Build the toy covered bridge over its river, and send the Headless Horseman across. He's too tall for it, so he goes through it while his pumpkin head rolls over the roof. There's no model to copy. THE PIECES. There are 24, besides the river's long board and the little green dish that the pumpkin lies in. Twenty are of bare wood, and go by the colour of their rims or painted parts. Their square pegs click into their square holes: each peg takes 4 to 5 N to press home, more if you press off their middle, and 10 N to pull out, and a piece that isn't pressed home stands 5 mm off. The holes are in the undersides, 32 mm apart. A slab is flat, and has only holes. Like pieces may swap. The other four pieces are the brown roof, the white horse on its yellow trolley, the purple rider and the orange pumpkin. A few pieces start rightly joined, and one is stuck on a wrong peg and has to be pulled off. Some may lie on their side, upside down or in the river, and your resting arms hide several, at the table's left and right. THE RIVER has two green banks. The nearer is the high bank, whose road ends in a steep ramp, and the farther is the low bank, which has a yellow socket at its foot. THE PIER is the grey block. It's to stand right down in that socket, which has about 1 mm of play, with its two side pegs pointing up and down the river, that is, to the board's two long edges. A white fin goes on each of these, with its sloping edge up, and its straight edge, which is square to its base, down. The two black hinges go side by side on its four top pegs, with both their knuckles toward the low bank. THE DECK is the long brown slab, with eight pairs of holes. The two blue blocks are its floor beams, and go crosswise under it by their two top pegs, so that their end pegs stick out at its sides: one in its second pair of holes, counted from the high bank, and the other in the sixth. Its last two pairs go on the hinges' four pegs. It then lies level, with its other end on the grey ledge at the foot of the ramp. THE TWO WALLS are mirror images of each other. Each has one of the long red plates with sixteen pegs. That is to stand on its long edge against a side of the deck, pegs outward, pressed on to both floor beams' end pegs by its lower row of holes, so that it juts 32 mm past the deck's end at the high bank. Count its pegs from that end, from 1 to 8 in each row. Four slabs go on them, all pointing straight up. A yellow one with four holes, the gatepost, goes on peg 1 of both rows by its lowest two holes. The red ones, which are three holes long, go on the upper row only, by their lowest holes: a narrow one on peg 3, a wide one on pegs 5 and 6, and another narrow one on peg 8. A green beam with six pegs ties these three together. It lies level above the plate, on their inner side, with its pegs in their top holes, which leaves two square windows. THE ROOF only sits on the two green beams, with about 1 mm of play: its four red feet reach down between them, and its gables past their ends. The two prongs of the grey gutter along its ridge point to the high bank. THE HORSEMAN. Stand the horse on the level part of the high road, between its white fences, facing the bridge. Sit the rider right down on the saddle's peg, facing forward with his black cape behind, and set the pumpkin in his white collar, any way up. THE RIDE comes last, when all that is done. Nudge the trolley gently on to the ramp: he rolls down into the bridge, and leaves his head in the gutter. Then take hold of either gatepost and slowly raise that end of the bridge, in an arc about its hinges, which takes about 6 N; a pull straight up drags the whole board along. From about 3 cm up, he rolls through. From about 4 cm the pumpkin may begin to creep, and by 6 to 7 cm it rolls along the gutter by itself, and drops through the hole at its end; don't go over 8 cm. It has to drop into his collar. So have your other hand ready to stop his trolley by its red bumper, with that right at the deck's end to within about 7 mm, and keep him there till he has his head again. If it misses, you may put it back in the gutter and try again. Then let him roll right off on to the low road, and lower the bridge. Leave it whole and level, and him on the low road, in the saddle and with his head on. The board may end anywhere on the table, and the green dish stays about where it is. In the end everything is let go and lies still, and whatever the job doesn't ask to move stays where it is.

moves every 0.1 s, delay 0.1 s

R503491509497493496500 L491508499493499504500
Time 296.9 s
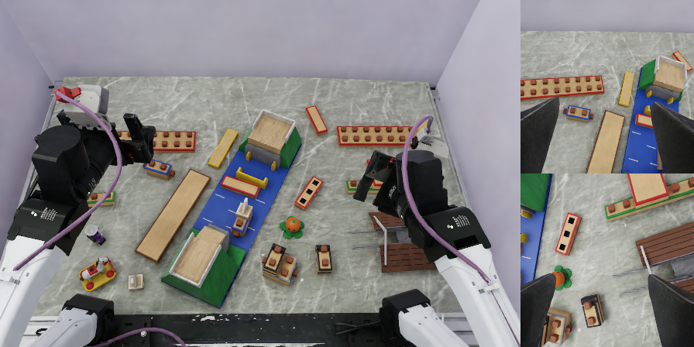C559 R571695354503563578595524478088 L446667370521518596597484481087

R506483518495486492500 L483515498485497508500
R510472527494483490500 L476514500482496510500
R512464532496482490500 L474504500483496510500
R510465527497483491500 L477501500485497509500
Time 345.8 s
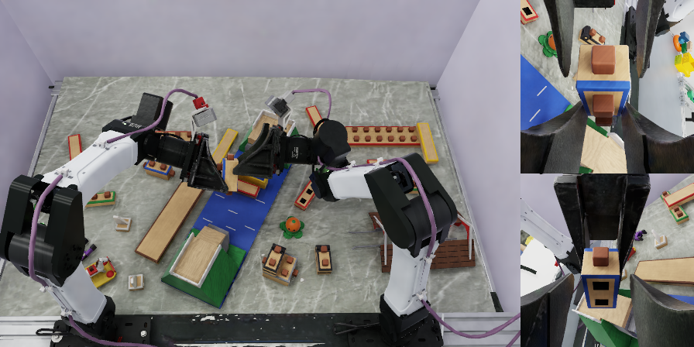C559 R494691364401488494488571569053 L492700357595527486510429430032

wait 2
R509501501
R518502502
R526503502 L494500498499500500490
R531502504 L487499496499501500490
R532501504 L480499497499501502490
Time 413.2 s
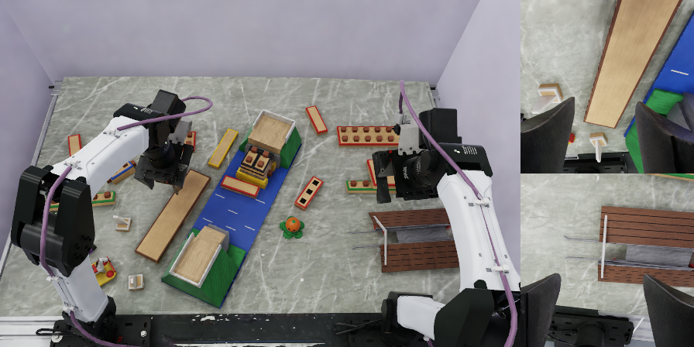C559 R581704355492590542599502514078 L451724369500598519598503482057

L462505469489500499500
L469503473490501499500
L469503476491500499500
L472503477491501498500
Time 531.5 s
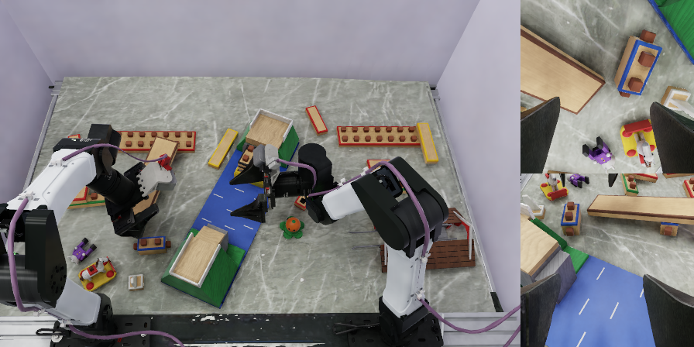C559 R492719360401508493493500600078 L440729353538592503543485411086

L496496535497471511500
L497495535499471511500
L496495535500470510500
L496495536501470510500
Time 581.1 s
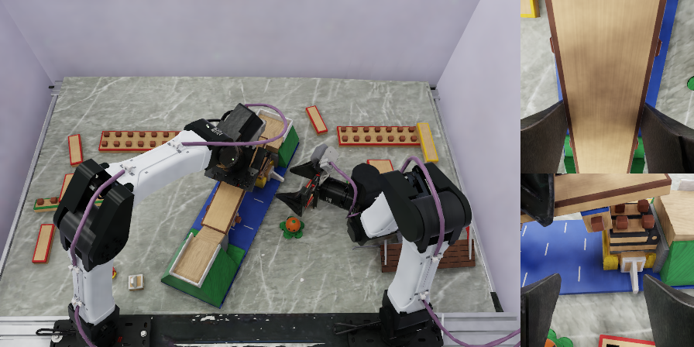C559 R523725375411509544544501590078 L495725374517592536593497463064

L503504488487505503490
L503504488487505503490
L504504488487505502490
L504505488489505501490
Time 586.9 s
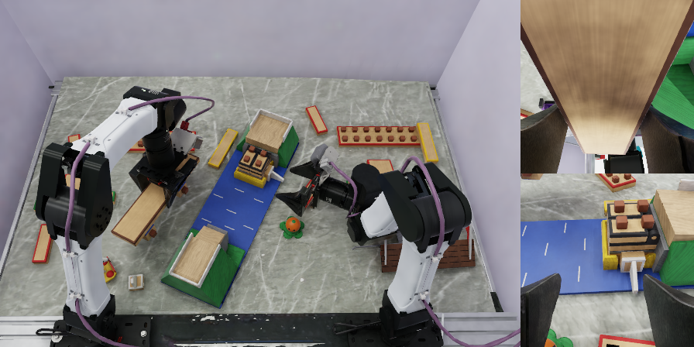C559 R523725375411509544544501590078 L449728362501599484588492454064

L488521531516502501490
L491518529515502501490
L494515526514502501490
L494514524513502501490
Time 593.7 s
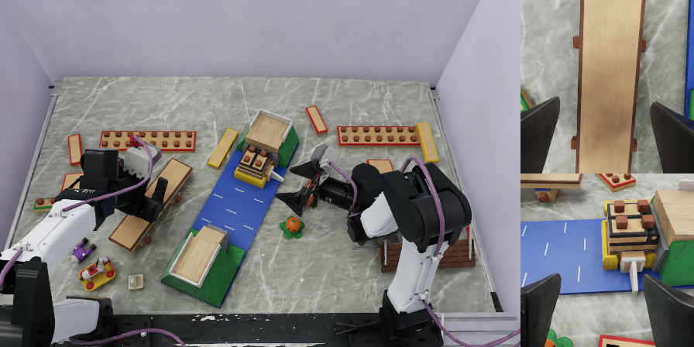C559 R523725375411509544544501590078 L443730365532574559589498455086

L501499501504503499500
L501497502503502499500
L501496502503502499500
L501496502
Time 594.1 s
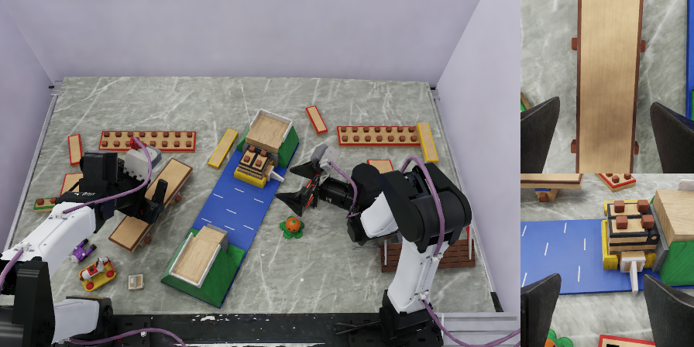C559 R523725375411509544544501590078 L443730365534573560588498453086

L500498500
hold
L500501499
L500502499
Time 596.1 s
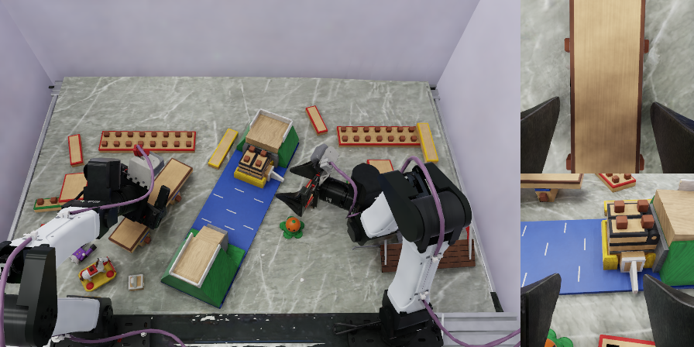C559 R523725375411509544544501590078 L444737366535571560587498451086

L504507503
L503504502
L503503501
L503504500
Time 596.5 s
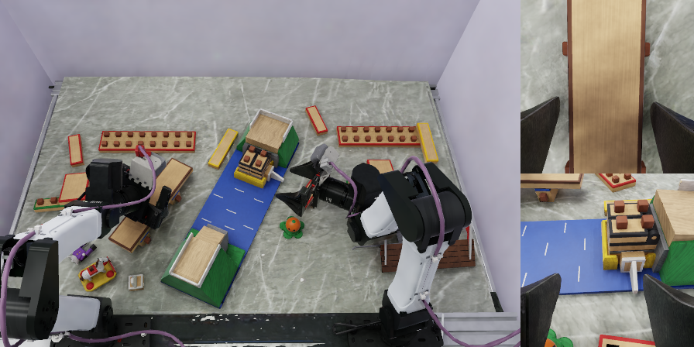C559 R523725375411509544544501590078 L444738366535571561587499451086

L503504500
L502504499
L500503499
hold
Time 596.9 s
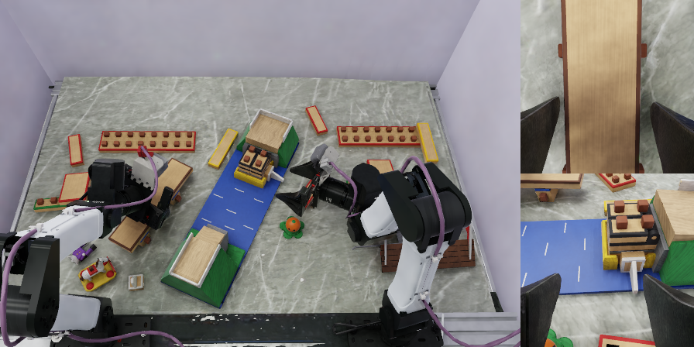C559 R523725375411509544544501590078 L445739366536571560587499450086

hold
L500501500499500500460
L500501500499500500460
L500500500500500500460
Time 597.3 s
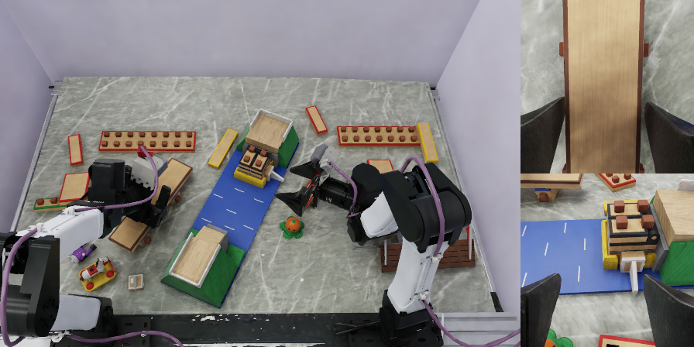C559 R523725375411509544544501590078 L445739366535572560587499451064

L500500500500500500460
L500500500500500500460
L500500500500500500460
hold
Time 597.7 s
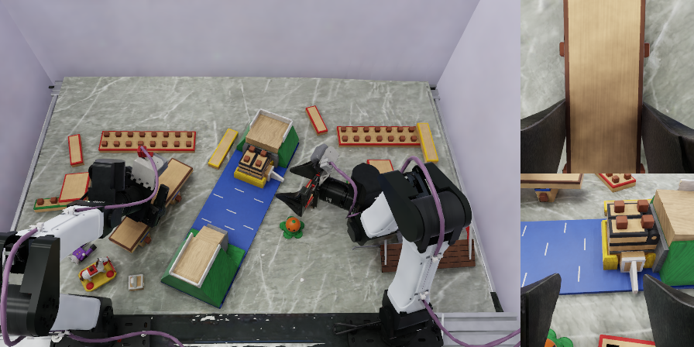C559 R523725375411509544544501590078 L445739366535572560587499451064

hold
L500495500
L500490500
L500484500
L500478500
L500474501
L501471504
L501473507504500499490
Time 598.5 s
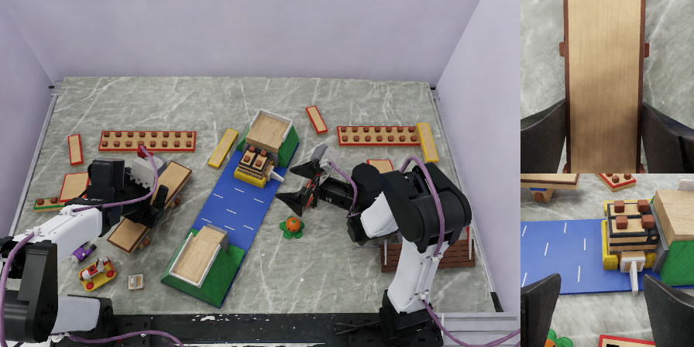C559 R523725375411509544544501590078 L444738364535575557587497451064

L501476509505500499490
L501480509505501499490
L501480510505501499490
L502479512506501499490
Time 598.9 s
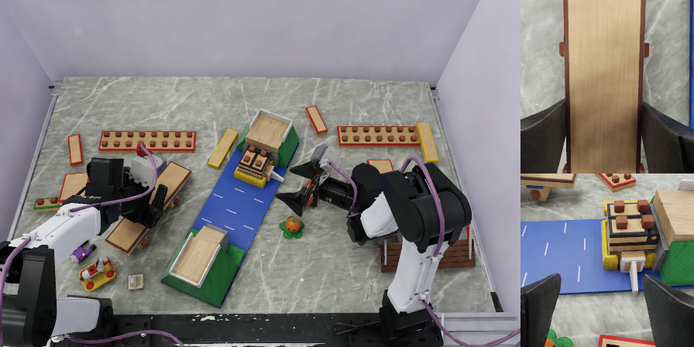C559 R523725375411509544544501590078 L444737363534576556587496451064

L502479513507501499490
L502481512507501499490
L501487508505501499490
L501494504
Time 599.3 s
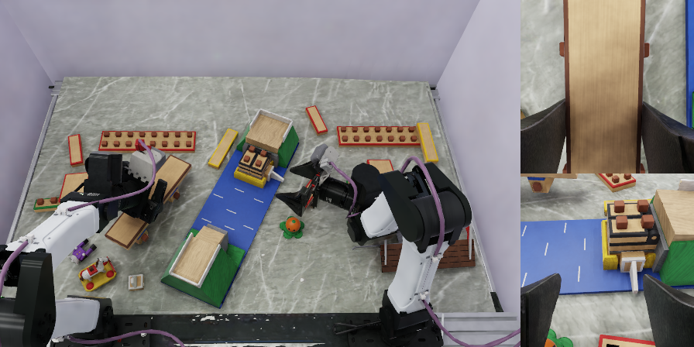C559 R523725375411509544544501590078 L445732366535573559587498451064

L501498502
hold
hold
hold
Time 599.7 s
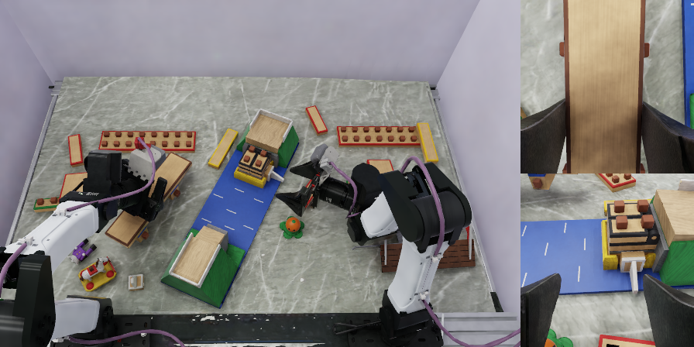C559 R523725375411509544544501590078 L445732366536572559587498450064

hold
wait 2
L500493496497499501490
L501485490493497501490
L507469491493496502490
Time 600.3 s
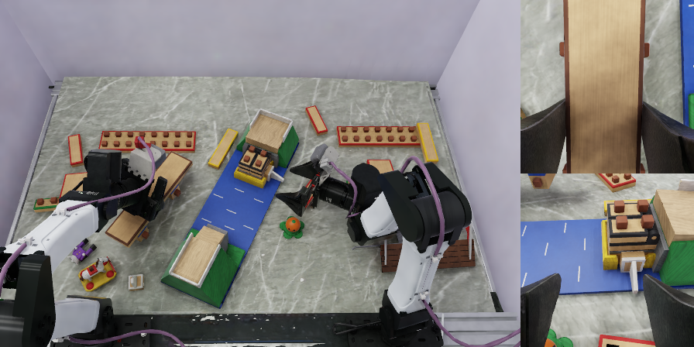C559 R523725375411509544544501590078 L445730366536573559587497450064

L512458490493495502490
L521452493493494502490
L524452494492492501490
L533460497492490501490
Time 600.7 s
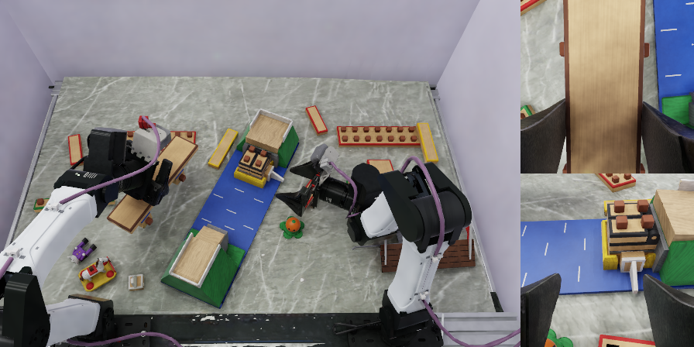C559 R523725375411509544544501590078 L453711369536571560587498450064

L540469500493489501490
L542489501492489501490
L538503501493488501490
L533509503494488501490
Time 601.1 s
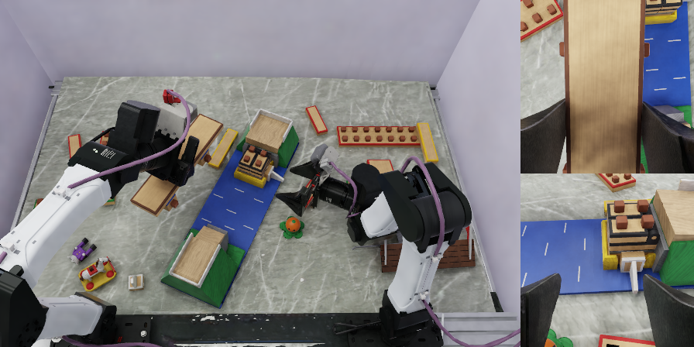C559 R523725375411509544544501590078 L469700370537571559587495451064

L520509504496489501490
L523509507499490500490
L527511508501491500490
L536513510502492499490
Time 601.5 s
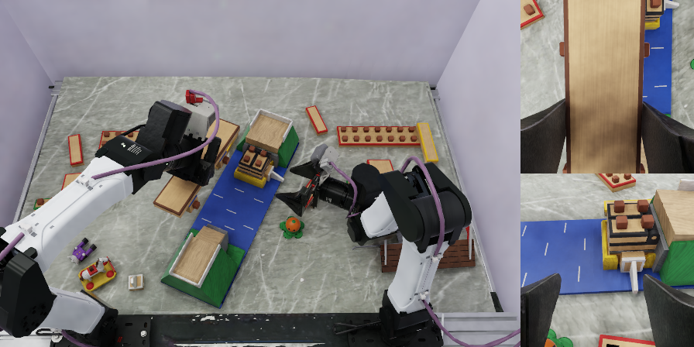C559 R523725375411509544544501590078 L478702370534574558589494455064

L529509511502493499490
L527512512503493498490
L524513512504492498490
L527515511505493498490
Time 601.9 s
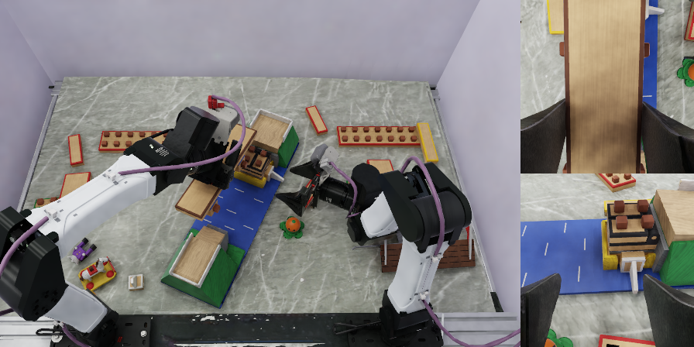C559 R523725375411509544544501590078 L487707372535573558589493456064

L525516509504495498490
L515517507503495499490
L506518505502494500490
L502520502501495502490
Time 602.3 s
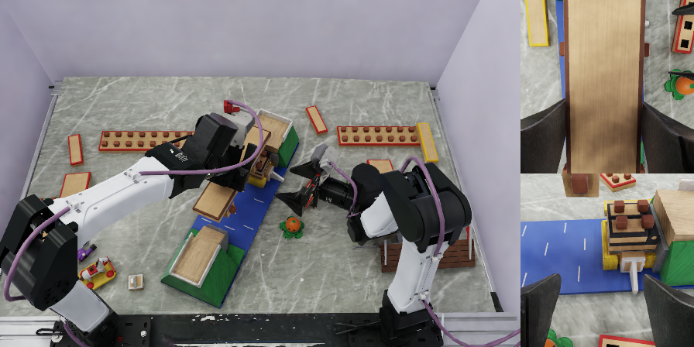C559 R523725375411509544544501590078 L495709373537571560589491455064

L500524499499496503490
L498526497498496504490
L497526497498496504490
L497524496499496504490
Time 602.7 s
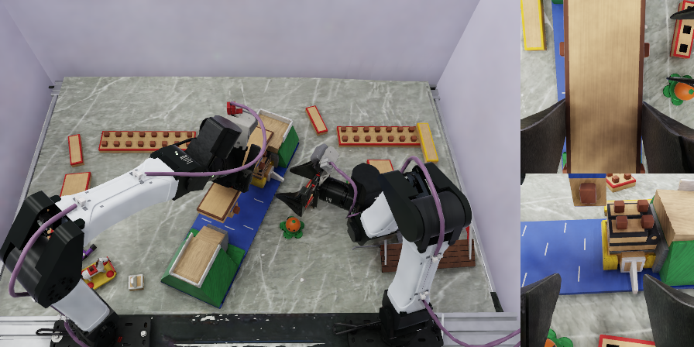C559 R523725375411509544544501590078 L496712373537572559589491455064

L497524496499496504490
L497523497499496504490
L495520498499496504490
L494518498499496504490
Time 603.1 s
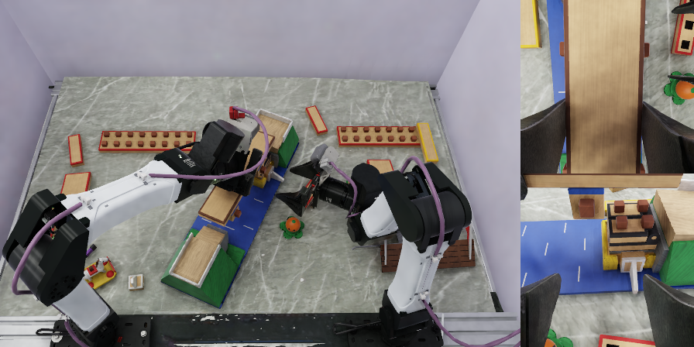C559 R523725375411509544544501590078 L497715372537572559589492455064

L494516498499496503490
L494515498500496503490
L494515498500496503490
L494515498499496504490
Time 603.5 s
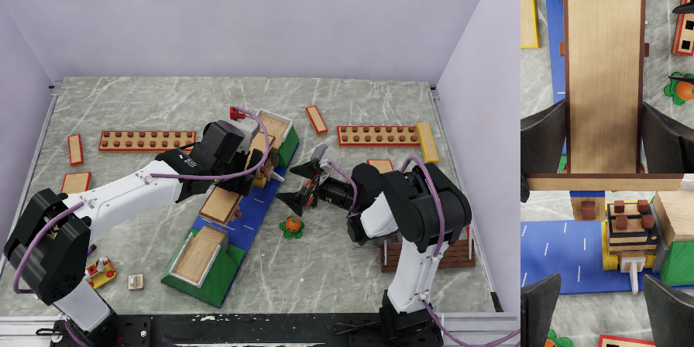C559 R523725375411509544544501590078 L497716372536572559589492455064

L494513498499496503490
L497508500500497502490
L497504500
hold
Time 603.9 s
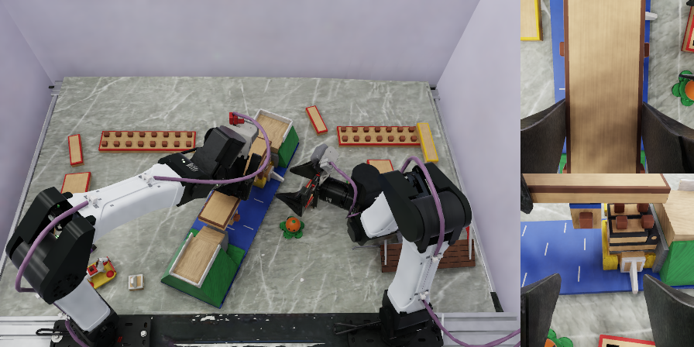C559 R523725375411509544544501590078 L495719372532574559591494458064

hold
hold
hold
hold
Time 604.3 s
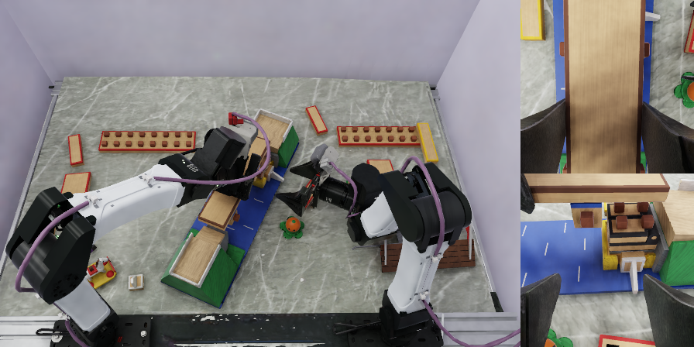C559 R523725375411509544544501590078 L495719372532573560591494458064

L501504498
L502507498498500500490
L502510498
L501511499
L501511499500500500490
L502510499
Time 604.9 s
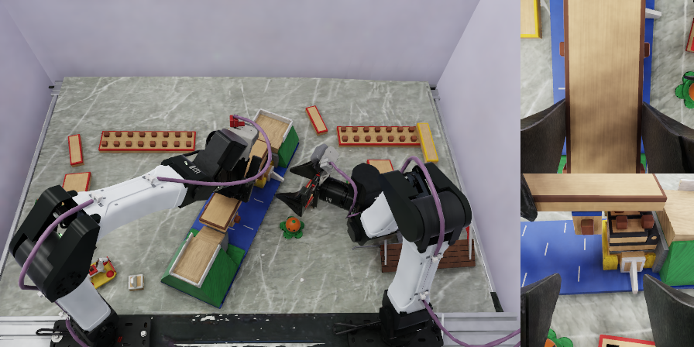C559 R523725375411509544544501590078 L495722372532574559591494459064

L502510500
L502509501
L501508504
L501507505
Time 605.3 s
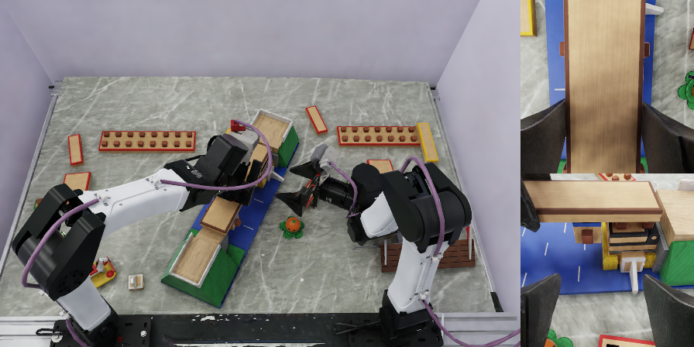C559 R523725375411509544544501590078 L496725371532574559591494458064

L501506505
L500505505
L499503504
L498503502
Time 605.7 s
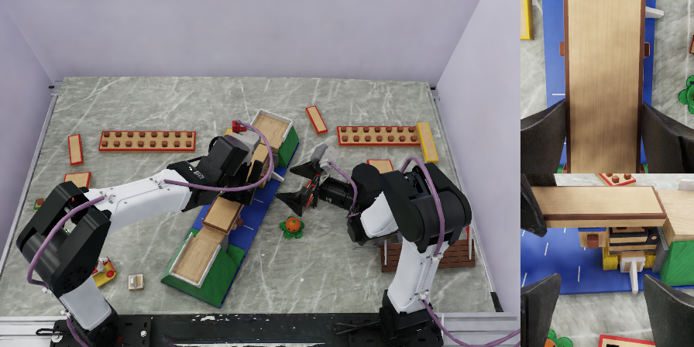C559 R523725375411509544544501590078 L497726373532573560591494458064

L497503501
L497503501
L497503501
L497502501
L497502500
L498502499
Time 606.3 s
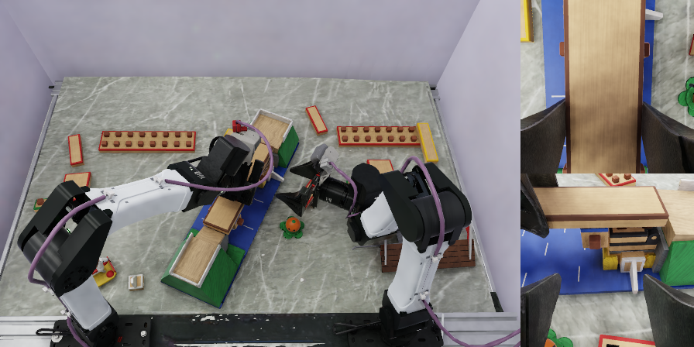C559 R523725375411509544544501590078 L497726373533573560591494458064

L499502499
L499502499
L499502499
L499502499
L499502499
L499502499
L499502499
L499502499
L499502499
L499502499
L499502499
L499502499
L499502498
L499502498
L499501498
L499501498
L499501498
L499501499
L499501499
L498501499
L496502500
L496501500
L497501500
L497501500
L498501500
L498501500
L498501499
L498501500
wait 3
L500500499500499501490
L501499499500498502490
hold
hold
L499499501501498502490
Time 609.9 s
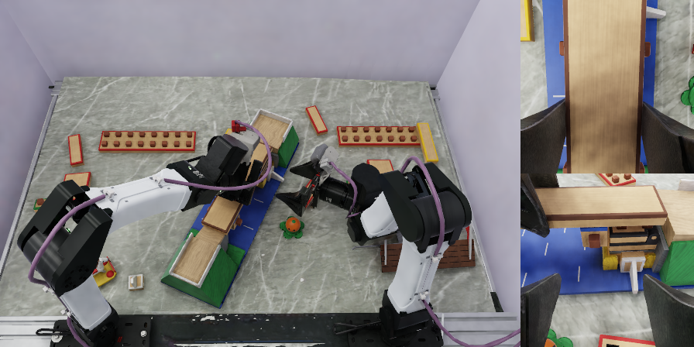C559 R523725375411509544544501590078 L496726373532573560591494458064

hold
hold
L502499500
L503498499
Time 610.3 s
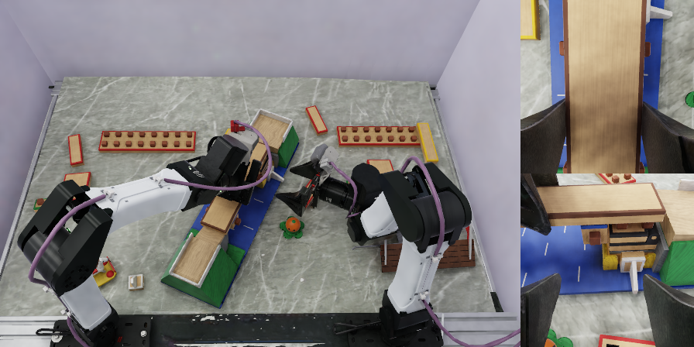C559 R523725375411509544544501590078 L495727373530574561591496460064

L503498499
L504498499
L504498499
L504498499
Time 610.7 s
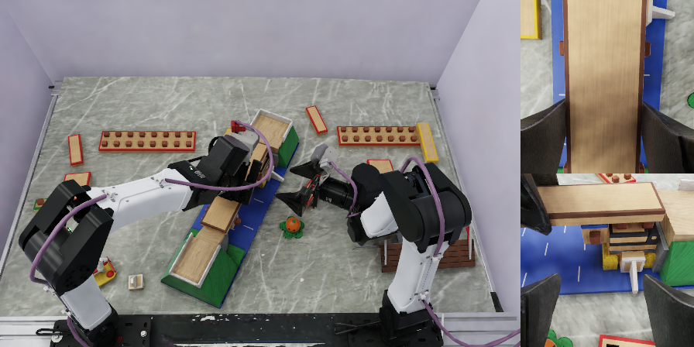C559 R523725375411509544544501590078 L495727373529574561592497460064

L503498499
L503498499
L503498499
L503498499
L503498499
L503498499
L503498500
L502498500
L502498500
L502498500
L502498500
L502498500
L502499500
L502498500
L502498500
L502499500
L503499500
L504499500
L504500500
L504501500
L502506497498500500490
L500510494497500501490
L500510494497500501490
L499513492495501502490
L497516490494501503490
L496519488494501504490
L496519488494501504490
L495521487493501504490
L494523485492501505490
L493525484491501506490
L492527483490501506490
L492527483490501506490
L492527483491501506490
L492527483491501506490
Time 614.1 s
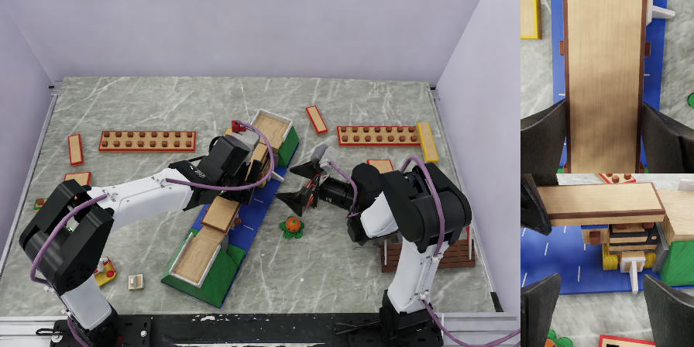C559 R523725375411509544544501590078 L495727373529574561592497460064

L492527483491501506490
L492527483491501506490
L492527483491501506490
L492527483491501506490
L492527483491501506490
L499517488492502503490
L505508494493502500490
L508507493494503499490
L511506492495504498490
L506507495497504500490
L505507495498504500490
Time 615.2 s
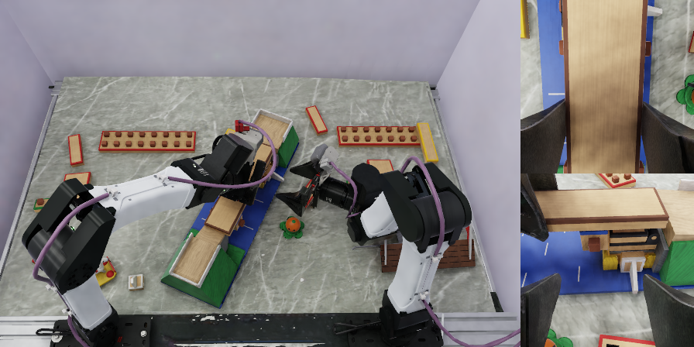C559 R523725375411509544544501590078 L498726372532575558591493459064

L505508495497504500490
L504509494497504500490
L498513493496503503490
L494516493495502504490
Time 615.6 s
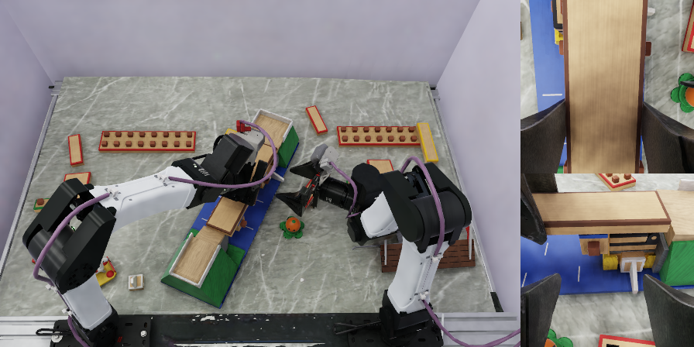C559 R523725375411509544544501590078 L499726372534575556590491457064

L491518493495502505490
L489520491494501506490
L487522490493501507490
L485524489493501508490
L483526488492501509490
L481528487491500510490
L480528486491500510490
L480528486491500510490
L481528486491500510490
L481528486491500510490
L481528487491500510490
L481527487492500510490
L482526487492500509490
L482526487492500509490
L482526487492500509490
L486522488493501508490
L490517489494501506490
L493512491495501505490
L496507493496501503490
L499502494497501502490
L502498496498501500490
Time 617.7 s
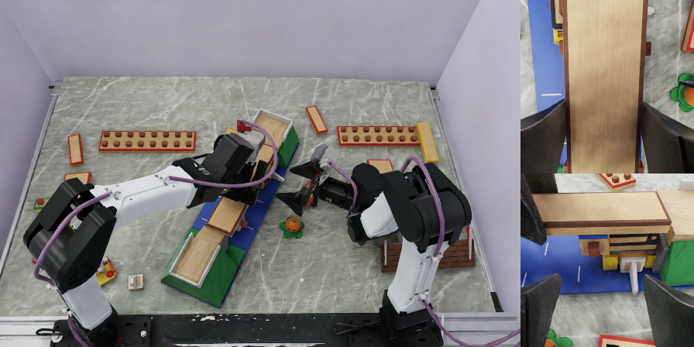C559 R523725375411509544544501590078 L499726372534576556590491457064

L498498497498499501490
L494497498499499502490
L492497498499498503490
L489496499499497503490
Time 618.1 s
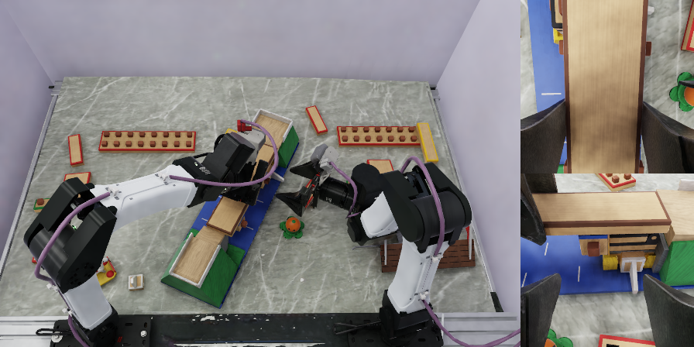C559 R523725375411509544544501590078 L499726372533576556590491458064

L486495499499496504490
L486495500500496505490
L487496500500497504490
L488498499500497504490
L488498499500498504490
